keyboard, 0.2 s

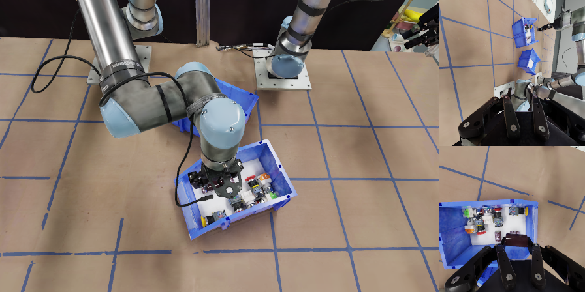R 24 635 235, 0 100 -1, -95 0 -32, 53. L 577 426 613, -71 71 -1, -71 -71 -1, 40. Camera 807, 5 87 49, 100 -6 0

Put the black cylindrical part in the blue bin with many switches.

R> f40 x17 L> x1
